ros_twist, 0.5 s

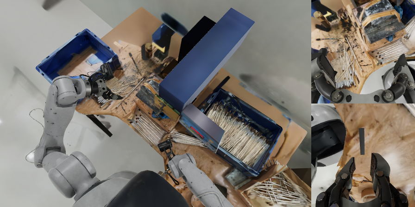R 309 17 54, 5 14 -99, 94 -34 0, 30. L 359 446 294, 76 -30 -57, -37 -93 -1, 121. Camera 180 28 1205, 25 23 -94, 69 -72 0

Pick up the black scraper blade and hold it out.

right_twist: {linear: {x: 0.000, y: 0.002, z: -0.067}, angular: {x: 0.00, y: 0.00, z: 0.00}}
right_gripper: {position: 0.030}
left_twist: {linear: {x: 0.000, y: 0.000, z: 0.000}, angular: {x: 0.00, y: 0.00, z: 0.00}}
left_gripper: {position: 0.121}
